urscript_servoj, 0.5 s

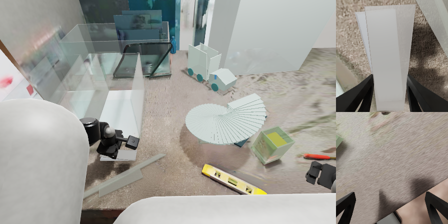R joints 37 16 57 -141 58 89 20, 270 -439 98, 35 -23 -91, -54 -84 0, 89. L joints -21 66 -45 -112 -28 23 -62, 428 282 46, 1 1 -100, -99 14 -1, 42. Torso joints 703. Base. Camera 65 58 650, 70 1 -71, -1 -100 -2
servoj([0.6432, 0.2713, 0.9999, -2.4589, 1.0101, 1.5620, 0.3405]) # right
rq_move(2) # right
servoj([-0.3580, 1.1520, -0.7930, -1.9472, -0.4915, 0.3976, -1.0886]) # left
rq_move(136) # left
set_torso([0.703])
set_base([0.000, 0.000, 0.0000])

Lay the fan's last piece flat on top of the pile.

servoj([-0.3414, 1.1080, -0.7678, -1.9053, -0.4633, 0.4849, -1.0886]) # left
rq_move(176) # left
set_base([0.000, 0.000, 0.0001])
